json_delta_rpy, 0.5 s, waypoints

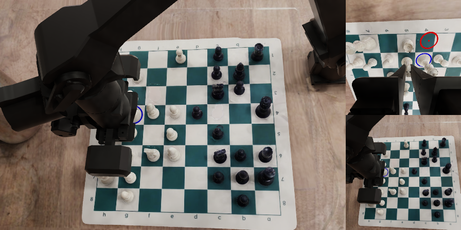R 352 111 44, 0 1 -100, -4 -100 -1, 6. Camera 204 282 575, 12 -34 -93, -99 -1 -13

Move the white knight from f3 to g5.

{"arm": {"position": {"x": 0.0, "y": 0.0, "z": -10.0}, "rotation": {"roll": 0.0, "pitch": -0.1, "yaw": 0.3}, "grip": 0.31}}
